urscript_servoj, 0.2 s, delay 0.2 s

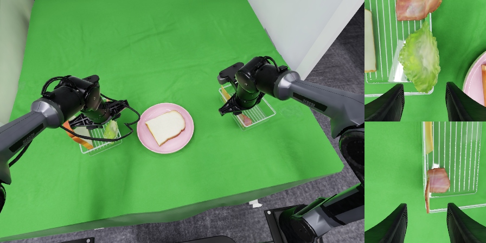R joints 19 98 -66 -19 54 12, 345 -250 132, 21 -17 -96, 25 -94 22, 37. L joints -23 103 -72 11 51 -47, 369 180 131, 26 6 -96, 27 -96 1, 40. Camera 11 1 692, 49 -8 -87, -17 -99 0
servoj([0.3277, 1.7163, -1.1467, -0.3308, 0.9503, 0.2103]) # right
rq_move(160) # right
servoj([-0.3931, 1.7996, -1.2560, 0.1936, 0.8867, -0.8272]) # left
rq_move(154) # left

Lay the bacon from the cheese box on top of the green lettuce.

servoj([0.3314, 1.6993, -1.1247, -0.3562, 0.9483, 0.2269]) # right
rq_move(163) # right
servoj([-0.4074, 1.8309, -1.2851, 0.2011, 0.8848, -0.8555]) # left
